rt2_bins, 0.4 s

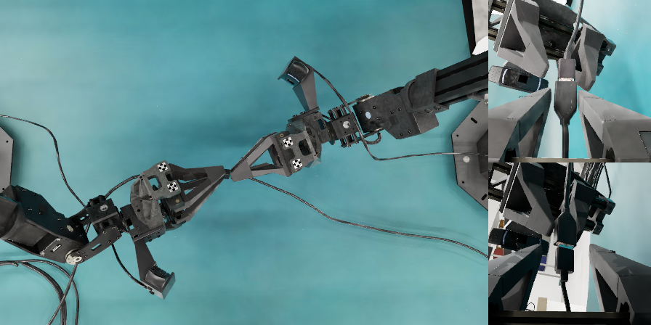R -32 -9 113, -38 92 -4, 24 6 -97, 36. L -41 30 116, 42 -88 -19, -23 10 -97, 16. Camera -152 -5 779, 20 -1 -98, -2 -100 1

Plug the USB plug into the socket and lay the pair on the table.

0 149 100 130 127 128 128 110 128 128 128 129 136 128 255
